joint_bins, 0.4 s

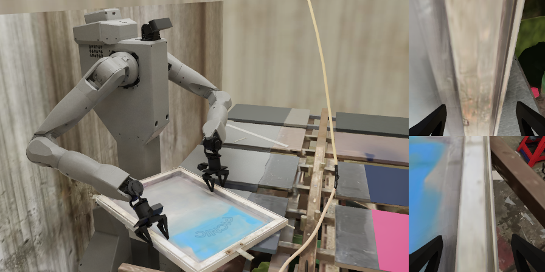R joints 38 -38 -17 108 -59 -23 -28, 400 -570 26, 68 -35 -64, -46 -89 1, 70. L joints 55 21 -91 -94 -55 -36 68, 464 -101 25, 15 -8 -98, 45 89 0, 70. Camera 980 -1645 873, -33 88 -34, 94 35 0

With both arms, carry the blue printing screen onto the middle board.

128 128 128 128 128 128 128 0 128 128 128 128 127 128 128 0
